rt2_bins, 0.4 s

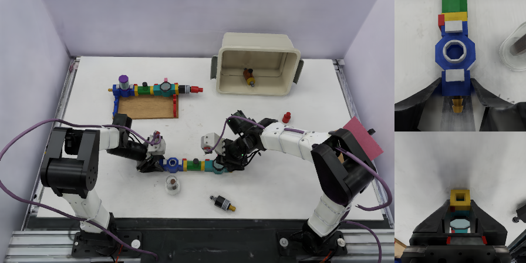R 252 -71 32, 2 46 -89, -100 4 0, 30. L 257 155 25, -3 -85 -52, -100 2 2, 30. Camera -184 49 954, 52 -1 -85, -1 -100 1

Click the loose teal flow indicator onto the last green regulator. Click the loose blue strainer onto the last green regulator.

0 129 131 128 127 127 126 255 128 125 128 129 128 128 255
